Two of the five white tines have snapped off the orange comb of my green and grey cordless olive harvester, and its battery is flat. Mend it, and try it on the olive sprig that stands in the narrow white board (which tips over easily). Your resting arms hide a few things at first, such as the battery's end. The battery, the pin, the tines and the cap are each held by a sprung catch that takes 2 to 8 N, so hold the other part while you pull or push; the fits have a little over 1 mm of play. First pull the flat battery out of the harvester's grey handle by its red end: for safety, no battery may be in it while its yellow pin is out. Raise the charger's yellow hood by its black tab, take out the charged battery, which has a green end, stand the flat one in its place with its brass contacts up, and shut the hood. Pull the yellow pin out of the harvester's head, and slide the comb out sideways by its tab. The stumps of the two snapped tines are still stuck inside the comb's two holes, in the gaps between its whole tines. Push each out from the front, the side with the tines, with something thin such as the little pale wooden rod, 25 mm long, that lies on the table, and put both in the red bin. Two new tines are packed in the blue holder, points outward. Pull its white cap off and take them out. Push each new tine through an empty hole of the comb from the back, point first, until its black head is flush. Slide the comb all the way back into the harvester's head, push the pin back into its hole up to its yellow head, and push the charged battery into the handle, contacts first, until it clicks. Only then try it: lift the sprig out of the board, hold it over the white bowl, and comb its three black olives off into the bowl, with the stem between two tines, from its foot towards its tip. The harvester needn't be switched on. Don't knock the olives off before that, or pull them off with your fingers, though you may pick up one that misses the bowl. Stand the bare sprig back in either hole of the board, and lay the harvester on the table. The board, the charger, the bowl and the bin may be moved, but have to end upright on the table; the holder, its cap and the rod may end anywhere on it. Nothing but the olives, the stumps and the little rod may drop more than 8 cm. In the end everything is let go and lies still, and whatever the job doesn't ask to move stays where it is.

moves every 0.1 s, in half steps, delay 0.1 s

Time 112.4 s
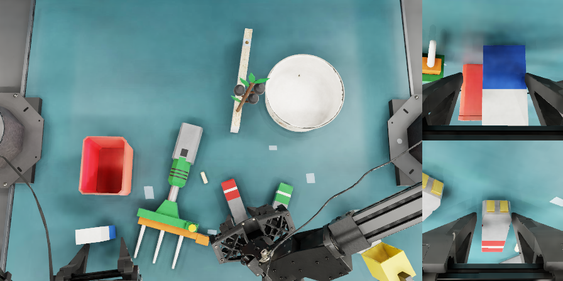C578 R511698250485593533408499461027 L443688237490566574401499488063

R500498500500500500488
R501500498500500500488
R501500498500500500488
R501474498
R501450498
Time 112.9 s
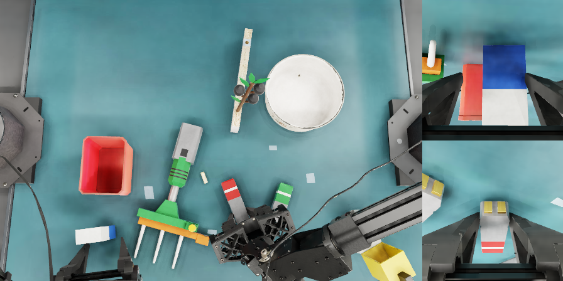C578 R511698250486593534408500461028 L443688237490566574401499488063

R509432497483498496490
R516422494466498494490
R531428497455500491490
R543440500455502489490
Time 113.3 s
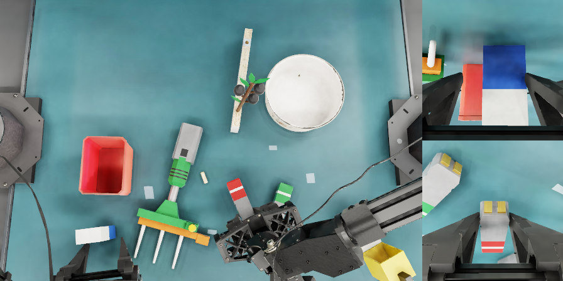C578 R515688249491598520408500460028 L443688237490566574401499488063

R556446492454500486490
R565452486456500483490
R568454481457502481490
R571454480456502480490
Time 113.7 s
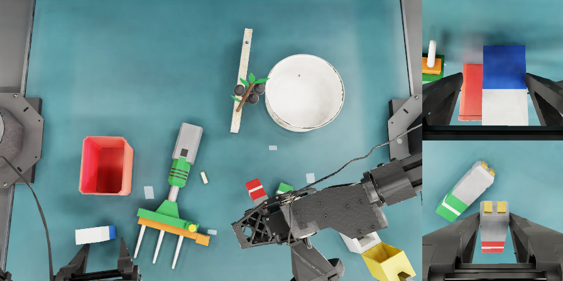C578 R526681248502600494409500459028 L443688237490566574401499488063

R574450480456500480490
R573444482456500480490
R574446483457500481490
R576450484459498482490
